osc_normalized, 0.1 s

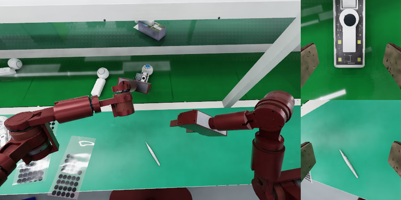R 412 -114 146, 22 49 -84, -10 -85 -52, 74. L 672 55 64, 61 -17 -77, -27 -96 0, 67. Base. Head 0 60. Camera 227 5 675, 50 0 -87, 0 -100 0

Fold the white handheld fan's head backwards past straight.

[0.000, 0.000, 0.000, 0.000, 0.000, 0.000, -1.00, -0.057, 0.018, 0.102, 0.000, 0.000, 0.000, -0.83, 0.000, 0.000, 0.000, 0.000, 0.000]
